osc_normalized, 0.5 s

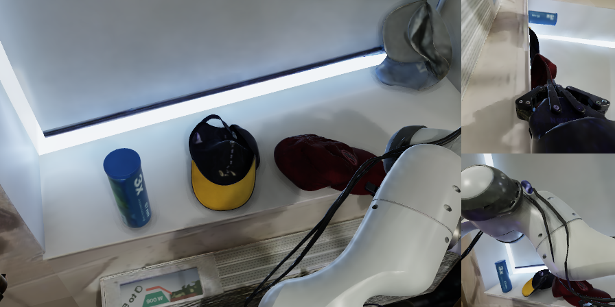R 427 -281 48, 65 75 14, -10 -9 99, 4. Camera -148 188 970, 63 -13 -77, -20 -98 1

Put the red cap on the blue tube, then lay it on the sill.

[-0.003, 0.001, 0.003, 0.007, 0.001, 0.006, 1.00]
